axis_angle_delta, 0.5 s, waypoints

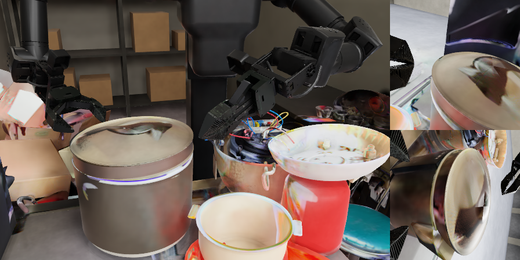R 295 -398 210, 66 61 -44, 68 -73 3, 94. L 546 -147 291, 34 -82 -47, -38 34 -86, 0. Camera 1135 -258 546, -91 14 -38, 15 99 0

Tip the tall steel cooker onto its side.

right position: 3.8 -0.2 -9.3; rotation: -0.44 0.72 0.54 4.3; gripper: 9.4
left position: -0.5 -1.9 -5.5; rotation: 0.40 0.57 -0.72 0.4
